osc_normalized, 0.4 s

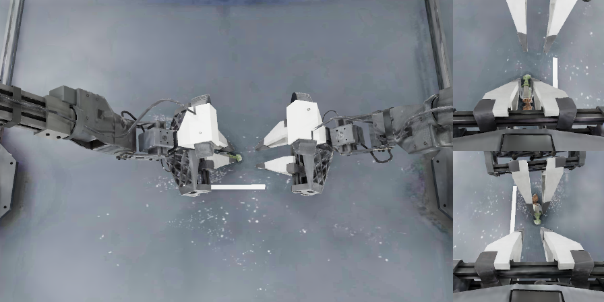R 47 -75 52, -1 80 -60, 100 1 0, 26. L 57 1 30, 7 -74 -67, -100 -9 0, 16. Camera -169 -9 788, 29 1 -96, 0 -100 -1

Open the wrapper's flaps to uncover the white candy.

[0.000, 0.000, 0.000, 0.000, 0.000, 0.000, 0.14, 0.002, 0.006, 0.010, 0.000, 0.000, 0.000, 0.44]
